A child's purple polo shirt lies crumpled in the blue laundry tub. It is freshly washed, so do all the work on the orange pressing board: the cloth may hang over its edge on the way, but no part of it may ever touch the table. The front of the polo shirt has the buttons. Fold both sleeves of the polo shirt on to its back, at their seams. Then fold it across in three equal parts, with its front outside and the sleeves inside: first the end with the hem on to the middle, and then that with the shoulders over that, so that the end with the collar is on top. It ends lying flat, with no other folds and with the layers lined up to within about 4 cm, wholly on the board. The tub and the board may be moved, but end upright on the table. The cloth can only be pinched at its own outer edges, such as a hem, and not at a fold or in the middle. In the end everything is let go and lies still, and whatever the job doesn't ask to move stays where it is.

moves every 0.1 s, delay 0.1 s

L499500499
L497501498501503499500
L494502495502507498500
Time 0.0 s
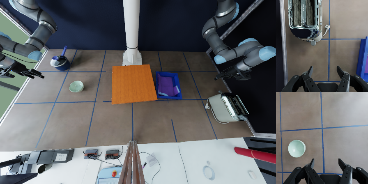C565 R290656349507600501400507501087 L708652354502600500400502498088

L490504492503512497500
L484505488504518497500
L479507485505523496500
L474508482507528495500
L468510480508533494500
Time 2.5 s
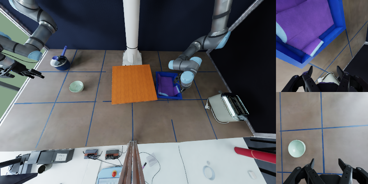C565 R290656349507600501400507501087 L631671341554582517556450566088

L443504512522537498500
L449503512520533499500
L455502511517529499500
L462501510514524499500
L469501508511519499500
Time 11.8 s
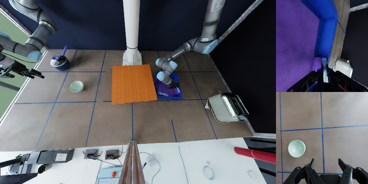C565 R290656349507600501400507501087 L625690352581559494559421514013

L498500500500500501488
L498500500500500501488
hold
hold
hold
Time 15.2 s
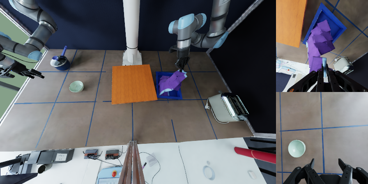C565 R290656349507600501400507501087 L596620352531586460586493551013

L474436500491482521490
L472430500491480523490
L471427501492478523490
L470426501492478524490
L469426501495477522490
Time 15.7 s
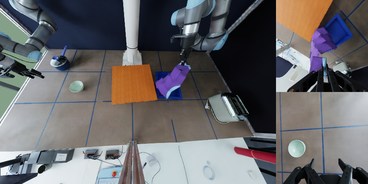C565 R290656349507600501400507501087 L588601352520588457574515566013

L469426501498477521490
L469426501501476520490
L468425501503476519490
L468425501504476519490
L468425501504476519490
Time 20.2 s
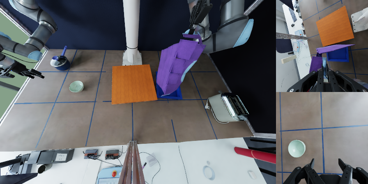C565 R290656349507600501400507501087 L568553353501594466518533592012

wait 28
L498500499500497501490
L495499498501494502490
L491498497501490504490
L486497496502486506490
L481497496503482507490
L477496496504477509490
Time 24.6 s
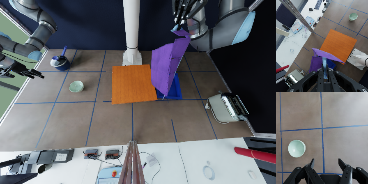C565 R290656349507600501400507501087 L546547349497598479440515578012

L455484502510454510490
L456484503510455510490
L456483504510455509490
L458483505510457508490
L459483506509458507490
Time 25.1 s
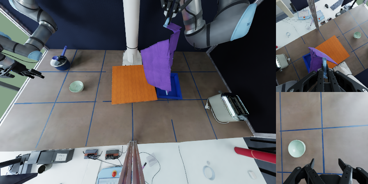C565 R290656349507600501400507501087 L533542350495599487409501542012

L461484506509461506490
L464484507509463505490
L467485507508466504490
L470486507508469503490
L474488506507473503490
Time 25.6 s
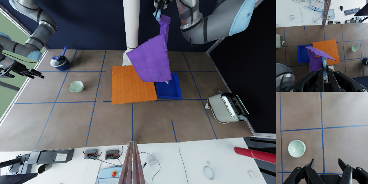C565 R290656349507600501400507501087 L522537351493600493400493503012

L478490506506477502490
L482492505505482502490
L487494504503487501490
L491496503502492501490
L494498502501496500490
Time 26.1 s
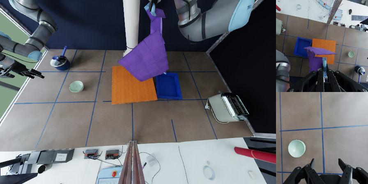C565 R290656349507600501400507501087 L516534353492600497402491479012

L496499502
L498500502
hold
hold
hold
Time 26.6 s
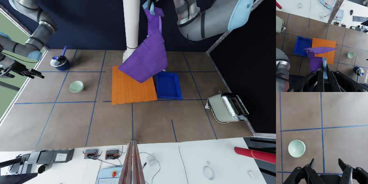C565 R290656349507600501400507501087 L515534353492600498403492477012

hold
hold
hold
hold
hold
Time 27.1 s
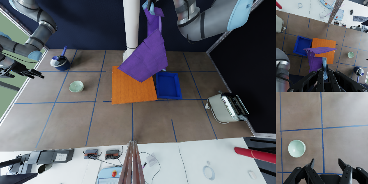C565 R290656349507600501400507501087 L515534353492600498403492477012

hold
hold
hold
hold
hold
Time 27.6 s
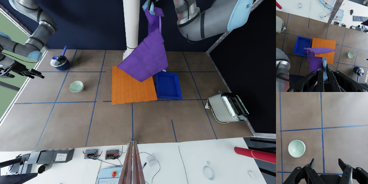C565 R290656349507600501400507501087 L515534353492600498403492477012

hold
hold
hold
hold
hold
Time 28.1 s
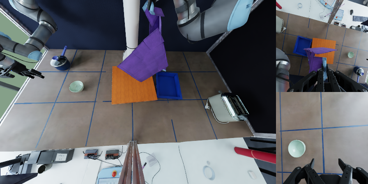C565 R290656349507600501400507501087 L515534353492600498403492477012

hold
hold
hold
hold
hold
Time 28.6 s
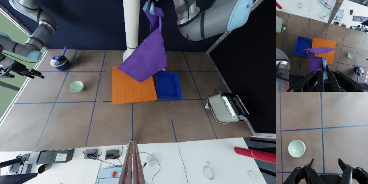C565 R290656349507600501400507501087 L515534353492600498403492477012

hold
hold
hold
hold
hold
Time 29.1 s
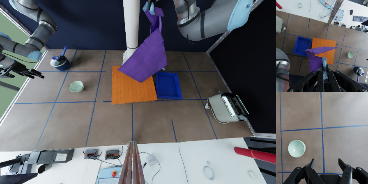C565 R290656349507600501400507501087 L515534353492600498403492477012

hold
hold
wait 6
R501500499500499501500
R503501494499495502500
R507502488498488505500
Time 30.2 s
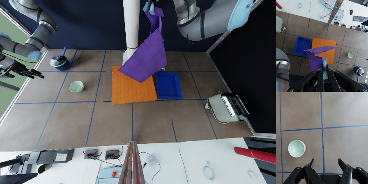C565 R290656349507600501400507500087 L515534353492600498403492477012

R513503478497479508500
R520504468495470512500
R528504458494462515500
R538504448492454518500
R550504438490446521500
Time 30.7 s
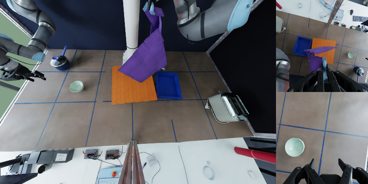C565 R294657342497600498403497477087 L515534353492600498403492477012

R565502430488440523500
R582501423486434525500
R602498419484430526500
R584497438487446520500
R600494439486444521500
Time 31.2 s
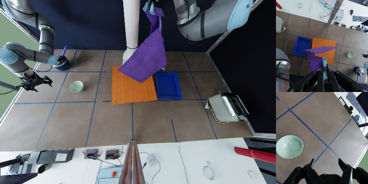C565 R314658320480596478438471427087 L515534353492600498403492477012

R618490441483442522500
R598491455486454517500
R620486456483449519500
R641481462479446519500
R617483472483457515500
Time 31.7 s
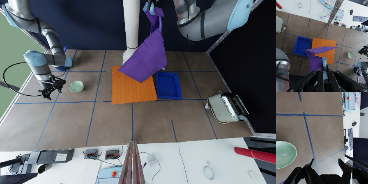C565 R345656303480586453493451413087 L515534353492600498403492477012

R638477479479453516500
R603481488484466511500
R626474495479462513500
R646464506474459513500
R621469508478466511500
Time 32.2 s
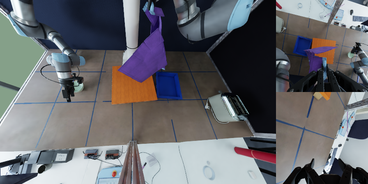C565 R386649296496570429542437435087 L515534353492600498403492477012

R637460520474464511500
R600469518481475507500
R614460530477473507500
R623450543474473506500
R599458538478479505500
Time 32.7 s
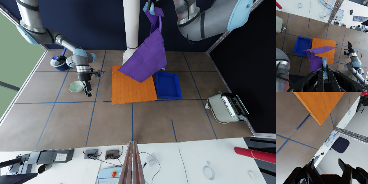C565 R419639301514554417564431466087 L515534353492600498403492477012

R604449549476479504500
R600444559474481503500
R578454549480486502500
R576449556479488501500
R569447561479490500500
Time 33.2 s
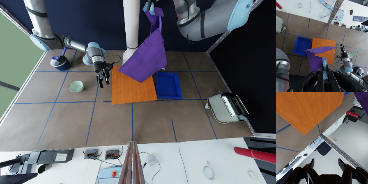C565 R450625315531533411571430499087 L515534353492600498403492477012

R564444567479492499500
R556444569480495498500
R545448567482497497500
R533454562486500497500
R523461554489501497500
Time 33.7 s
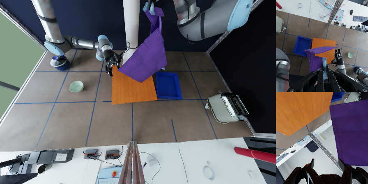C565 R469609334538513408570431519087 L515534353492600498403492477012

R515469545492502498500
R510476535494503498500
R506484525496502499500
R503490516
R502494509
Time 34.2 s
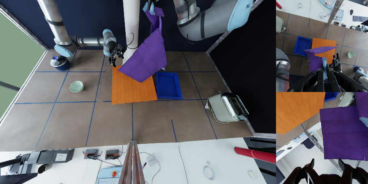C565 R474600346537504407569432524087 L515534353492600498403492477012

R501497505
R500498502
hold
hold
hold
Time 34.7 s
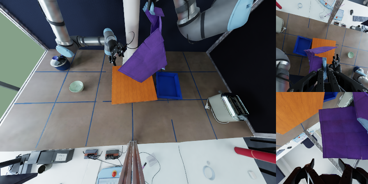C565 R475599348536504407569432524087 L515534353492600498403492477012

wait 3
R502501494500499501460
R504502489501498502460
R505503483501497503460
R506504479501496504490
R506505479501496505461
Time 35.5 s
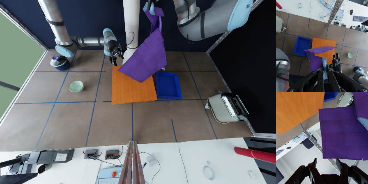C565 R475599346538504407569432525065 L515534353492600498403492477012

R506505478501496505476
R506505479501496505487
R506505479501496504487
R506504481501497504500
R505504482501497504500
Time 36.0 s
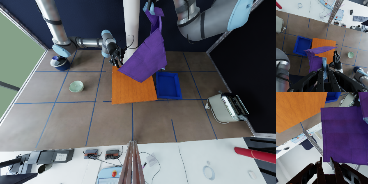C565 R477600340541507409571435527033 L515534353492600498403492477012

R505504483501497504500
R504503486501498503500
R504503487
R504502488
R504502489
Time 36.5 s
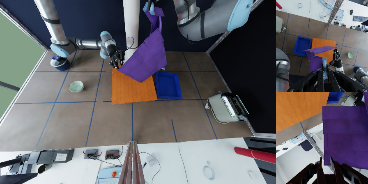C565 R479601336543509410572437529034 L515534353492600498403492477012

R504502491
R503502491
R503502492
R503502492
R503502493
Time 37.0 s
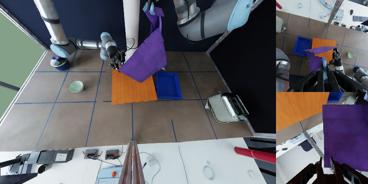C565 R480601333544510411573437529034 L515534353492600498403492477012

R502501494
R502501495
R502501495
R502501495
R502501495
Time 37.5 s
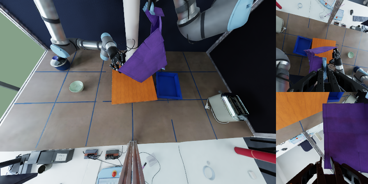C565 R480601331544510411573437529034 L515534353492600498403492477012

R502501496
R502502496500500500466
R502502496500500500466
R502502495500500500466
R501501495
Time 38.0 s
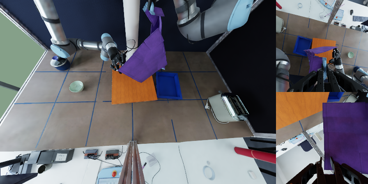C565 R481601330544510411573438529026 L515534353492600498403492477012

R501501496500500500481
R501501496500500500488
R501501496500500500488
R501501496500500500488
R501501496
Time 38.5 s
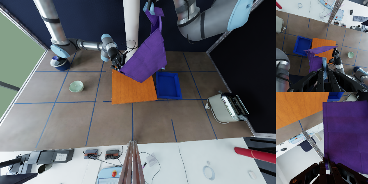C565 R481602329544510411572437529012 L515534353492600498403492477012

R501500497
R501500498
hold
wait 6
R496492503507503498490
R492484506513506496490
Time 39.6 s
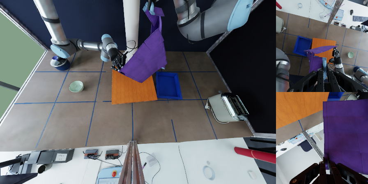C565 R482602329544510411573437529012 L515534353492600498403492477012

R488477509518509494490
R485473511521511493490
R483471512523512492490
R483469513524512491490
R482467514525512491490
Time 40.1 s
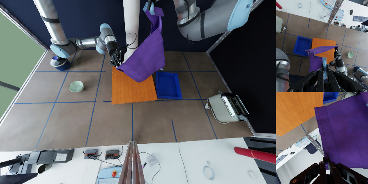C565 R479595331537524410570430510012 L515534353492600498403492477012

R482467514525513490490
R481466515526513490490
R481465515527514490490
R480464516527514490490
R480464516528514490490
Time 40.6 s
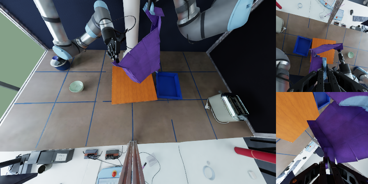C565 R474585335529544415562424482012 L515534353492600498403492477012

R480464517528514490490
R480463517528514490490
R481464517528514490490
R482464517527514490490
R482464517527514490490
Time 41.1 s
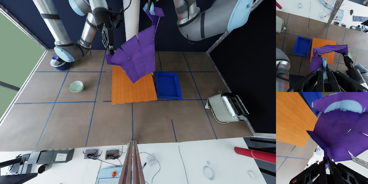C565 R468574340522566429548429449012 L515534353492600498403492477012

R483464517527514490490
R483464517527514490490
R484464516527514491490
R484464517527513491490
R484464516526513491490
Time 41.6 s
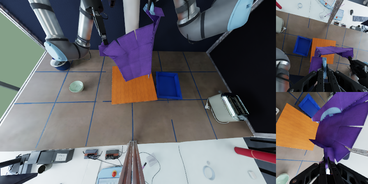C565 R464564344521581445534441427012 L515534353492600498403492477012

R485464517526513490490
R485464516526513490490
R485464516526514490490
R485463516526514490490
R485463516527514490490
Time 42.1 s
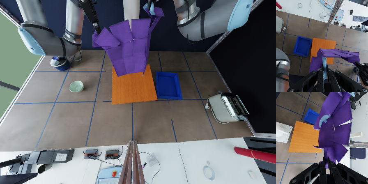C565 R459554349523591465517461410012 L515534353492600498403492477012

R485463516527513490490
R489471512520510492490
R493480508513507495490
R495488503507504497490
R499493502503502498490
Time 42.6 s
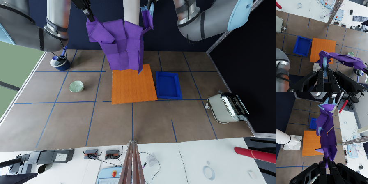C565 R455545353528595484503483402012 L515534353492600498403492477012

R500497501
hold
hold
hold
hold
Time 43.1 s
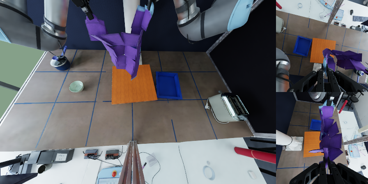C565 R455544353530594486502485401012 L515534353492600498403492477012

hold
hold
hold
hold
hold
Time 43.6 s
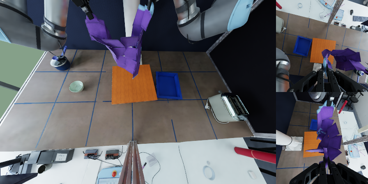C565 R455544353530594485502484401012 L515534353492600498403492477012

hold
hold
hold
hold
hold
